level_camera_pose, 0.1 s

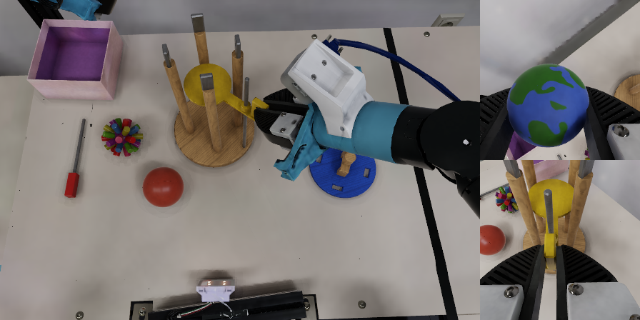R 40 417 219, -63 62 46, 59 0 81, 10. L -204 348 374, 22 76 61, 81 21 -55, 54. Camera 622, 1 94 33, 100 -1 0
R510604305437562546559500581010 L449587344522576561581521445054

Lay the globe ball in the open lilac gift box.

R510612305438564545559500581000 L441592347516578561581525446013
